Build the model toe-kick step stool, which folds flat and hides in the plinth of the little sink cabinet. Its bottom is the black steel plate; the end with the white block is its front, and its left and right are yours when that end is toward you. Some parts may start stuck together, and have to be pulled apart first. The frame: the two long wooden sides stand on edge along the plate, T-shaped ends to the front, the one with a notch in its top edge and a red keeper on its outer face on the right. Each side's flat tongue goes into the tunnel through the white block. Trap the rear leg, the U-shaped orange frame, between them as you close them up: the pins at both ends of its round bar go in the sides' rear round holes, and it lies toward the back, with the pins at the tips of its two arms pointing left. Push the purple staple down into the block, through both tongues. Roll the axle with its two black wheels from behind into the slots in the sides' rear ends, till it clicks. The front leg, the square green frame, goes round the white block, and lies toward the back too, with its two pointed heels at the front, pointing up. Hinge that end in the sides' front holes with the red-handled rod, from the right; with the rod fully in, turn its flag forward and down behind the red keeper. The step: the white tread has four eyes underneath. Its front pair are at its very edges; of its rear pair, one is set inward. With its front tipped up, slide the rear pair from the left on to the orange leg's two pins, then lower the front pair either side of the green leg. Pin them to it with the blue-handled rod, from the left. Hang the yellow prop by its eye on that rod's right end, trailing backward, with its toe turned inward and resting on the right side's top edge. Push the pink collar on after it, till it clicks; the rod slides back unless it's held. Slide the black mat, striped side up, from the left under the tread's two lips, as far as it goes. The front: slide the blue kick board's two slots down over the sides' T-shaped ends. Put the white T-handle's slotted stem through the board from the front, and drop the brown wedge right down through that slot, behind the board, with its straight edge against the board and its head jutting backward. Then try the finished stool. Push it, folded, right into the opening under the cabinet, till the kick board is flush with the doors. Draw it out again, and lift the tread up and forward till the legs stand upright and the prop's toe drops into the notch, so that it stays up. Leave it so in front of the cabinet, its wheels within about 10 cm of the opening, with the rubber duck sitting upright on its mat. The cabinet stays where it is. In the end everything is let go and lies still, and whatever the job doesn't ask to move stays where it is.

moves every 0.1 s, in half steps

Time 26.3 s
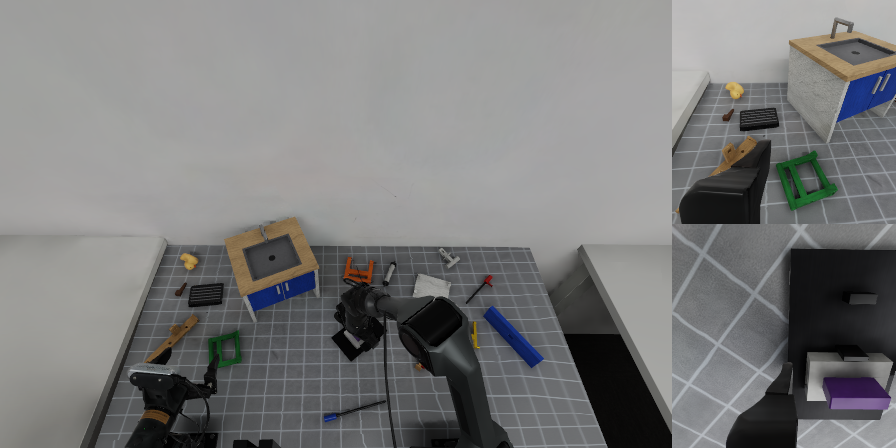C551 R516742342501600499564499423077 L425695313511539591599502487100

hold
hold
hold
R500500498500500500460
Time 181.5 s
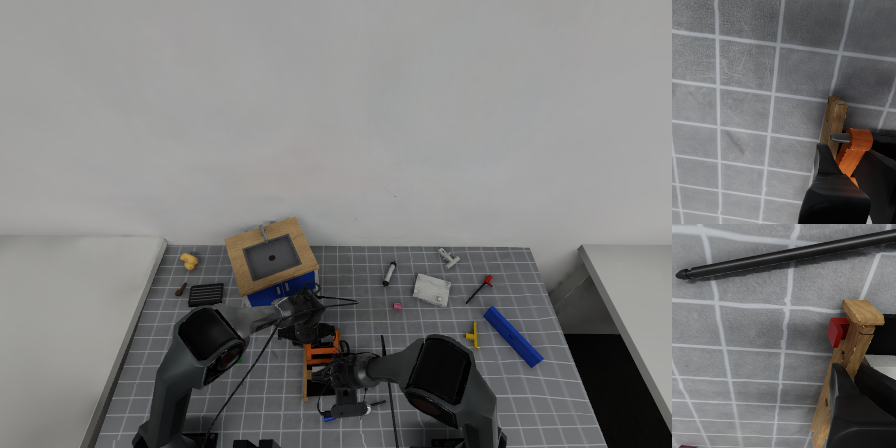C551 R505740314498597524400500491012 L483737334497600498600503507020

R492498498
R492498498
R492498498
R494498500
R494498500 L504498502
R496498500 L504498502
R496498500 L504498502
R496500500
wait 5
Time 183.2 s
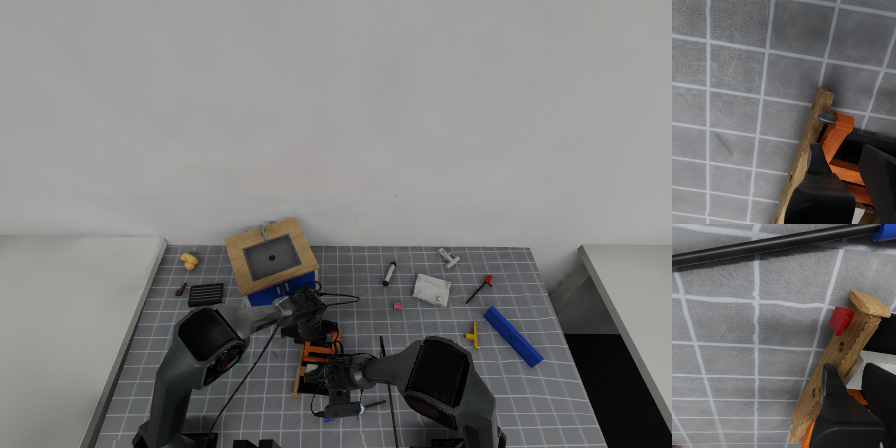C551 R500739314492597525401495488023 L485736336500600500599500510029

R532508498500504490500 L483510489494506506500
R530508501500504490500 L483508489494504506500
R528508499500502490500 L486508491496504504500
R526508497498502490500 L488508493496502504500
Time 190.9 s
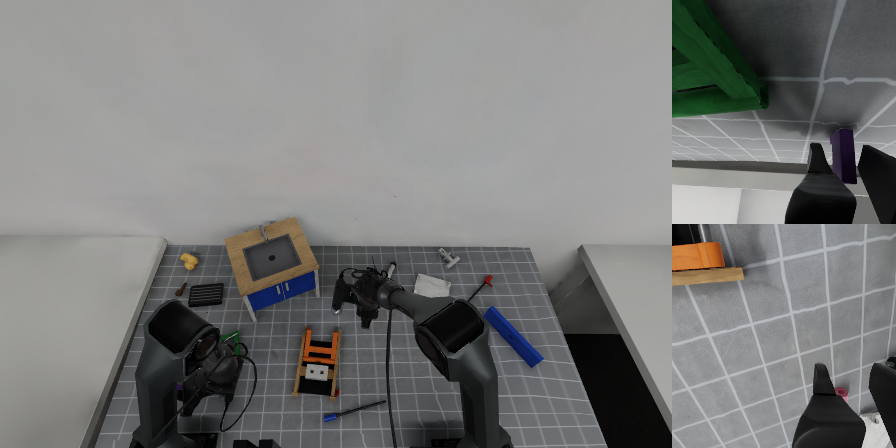C551 R524730358509597523518475595034 L404738307429570503494498400029

hold
L500500498500500500472
L500500500500500500472
L500500500500500500488
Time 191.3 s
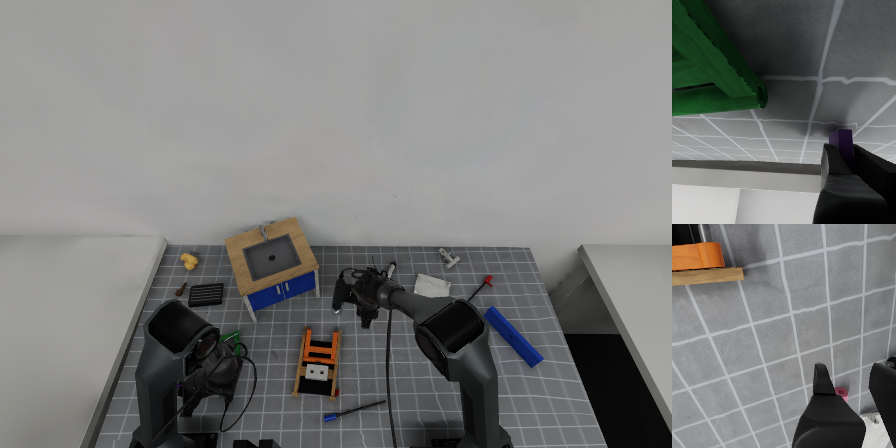C551 R524730358509597523518475595034 L404738306429570503494499400010

L500500500500500500492
L500500500500500500492
L500500502500500500492
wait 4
L504472502502500500492
L508446504504500498492
L533440510511496485492
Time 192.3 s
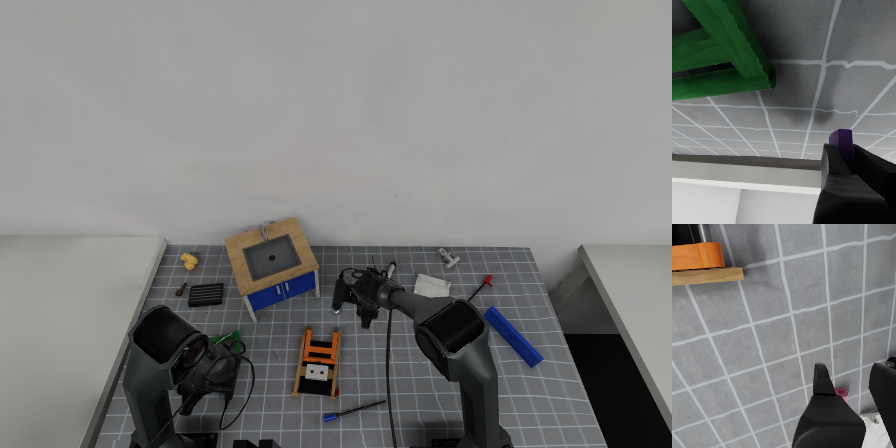C551 R524730358509597523518475595034 L405734307431572504494500400010

L555448515517492475492
L549468512515494479492
L559474513517496475492
L569472517518496469492
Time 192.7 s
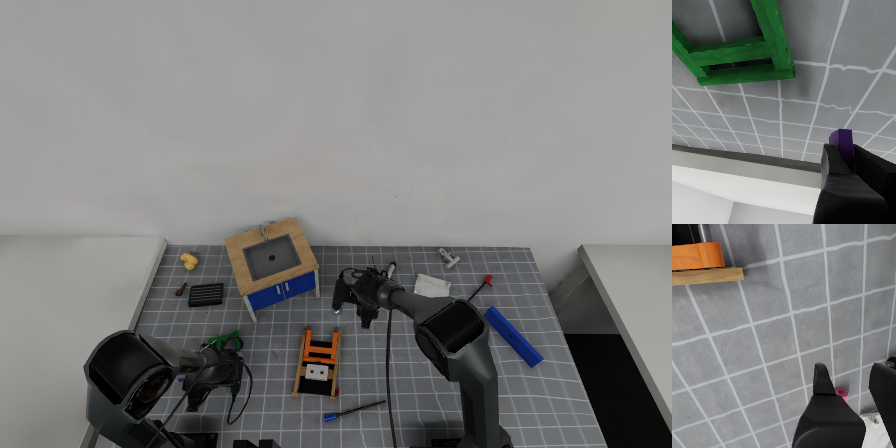C551 R524730358509597523518475595034 L413729309440580509498509400010

L557476513515496473492
L563474513514496469492
L573470512516498465492
L563474511515500471492
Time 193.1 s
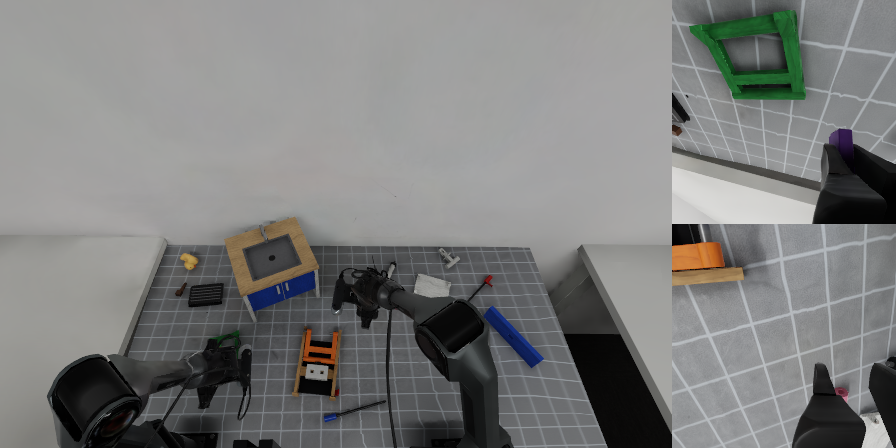C551 R524730358509597523518475595034 L421725310453587514502517402010

L569472511514500467492
L579466510514502461492
L569470511512502465492
L573468516514504465492
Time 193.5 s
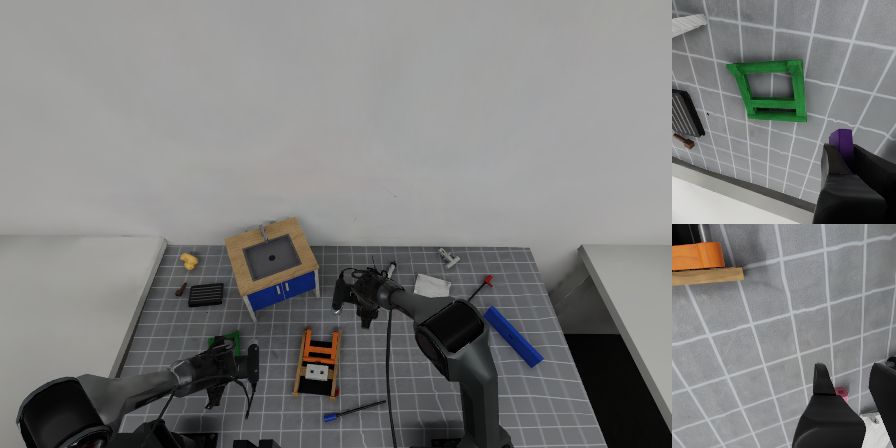C551 R524730358509597523518475595034 L430721311467592520505523403010

L579464524518504461492
L569468523516504467492
L570468535520504467492
L574466546524506465492
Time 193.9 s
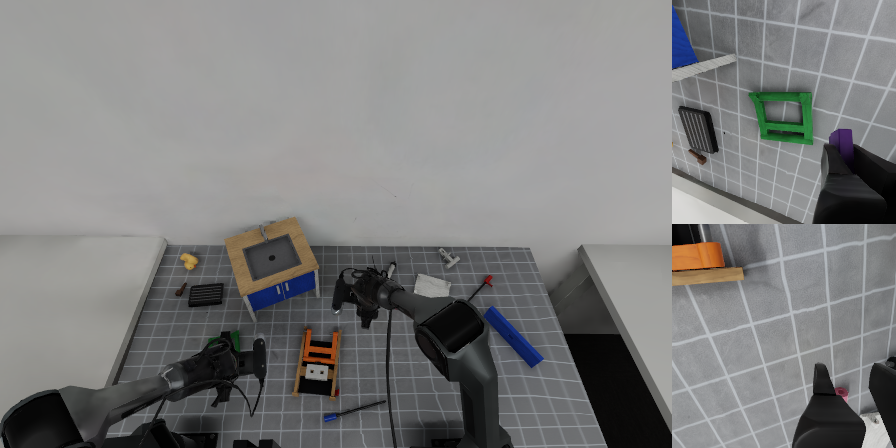C551 R524730358509597523518475595034 L438718314480594527508529405010

L568468547524504469492
L569470557526506469492
L569474567527506471492
L572476569527508471492
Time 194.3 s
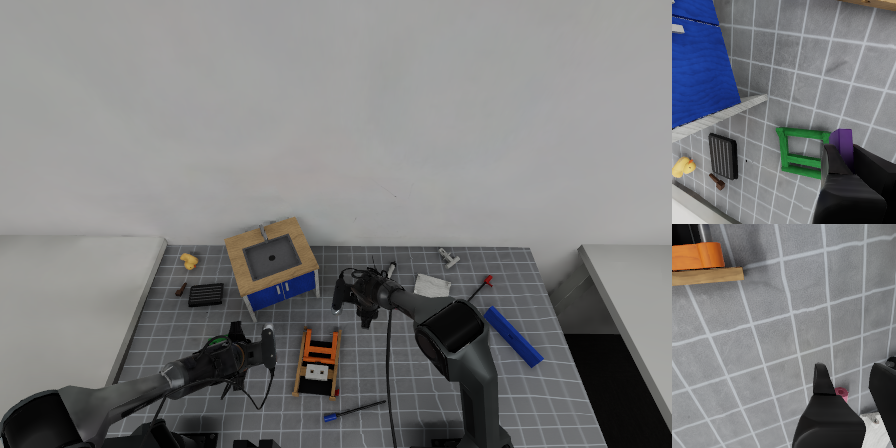C551 R524730358509597523518475595034 L448716322495592539510539409010

L576482568524510469492
L579486566520512467492
L579488560518512469492
L587490552512516465492
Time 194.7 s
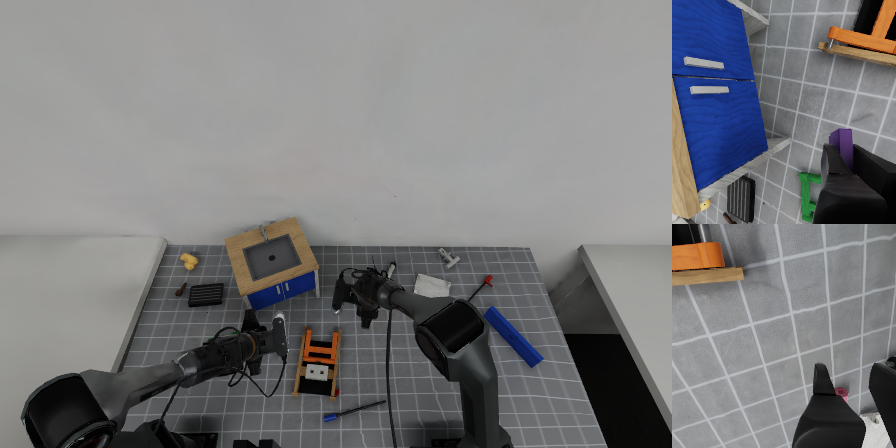C551 R524730358509597523518475595034 L458716332510588547511546412010

L594494543508518462492
L582494532506516468492
L585498518498518466492
L588504508492522462492
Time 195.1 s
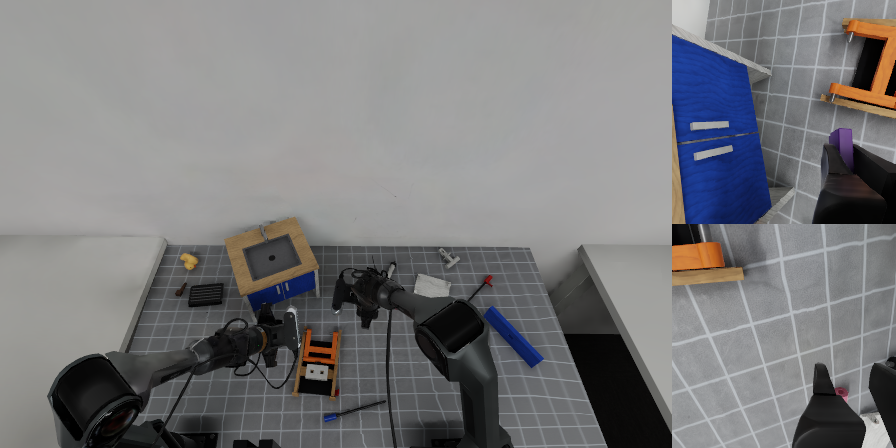C551 R524730358509597523518475595034 L470718336529584545509545411010

L592510491484526461492
L589512482480528461492
L579512468474526465492
L568512459468526468492
